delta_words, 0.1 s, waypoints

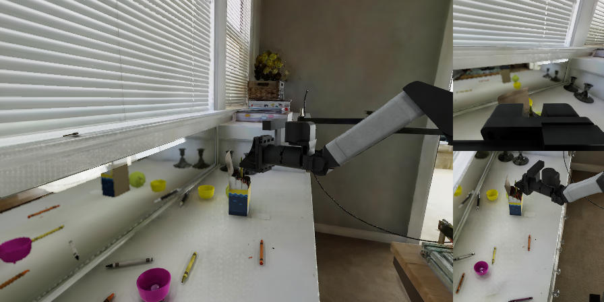R 56 206 736, -76 5 65, 65 0 76, 5. Camera 350, 0 22 98, 100 -2 0

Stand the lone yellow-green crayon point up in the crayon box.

R down 8 near 1 tipaway 0 close 5
